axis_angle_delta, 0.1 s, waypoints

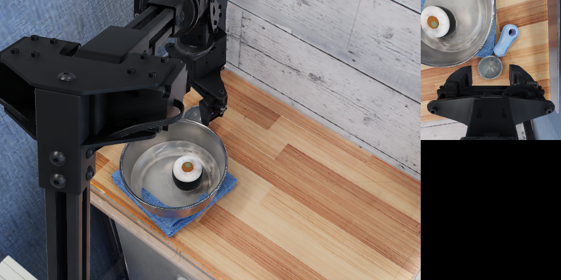R 335 165 52, -1 -2 -100, 20 98 -2, 48. Camera 5 -126 612, 44 35 -83, 63 -78 0

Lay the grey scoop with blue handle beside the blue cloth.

position: 0.2 -0.1 -0.8; rotation: 1.00 0.10 -0.01 0.9; gripper: 4.9
